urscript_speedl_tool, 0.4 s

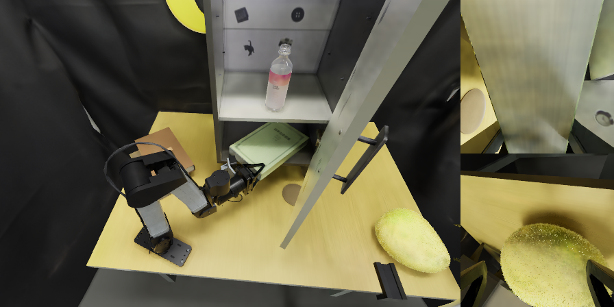R 694 670 202, -34 77 54, -21 50 -84, 97. L 105 623 439, 81 1 58, 1 -100 1, 40. Camera 781, 0 77 64, 100 0 0

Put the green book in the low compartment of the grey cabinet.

speedl(in_tool([0.014, -0.004, 0.029, 0.06, -0.09, -0.08]), a=5) # right
rq_move(0) # right
speedl(in_tool([0.004, 0.000, 0.000, 0.01, 0.02, 0.00]), a=5) # left
rq_move(255) # left
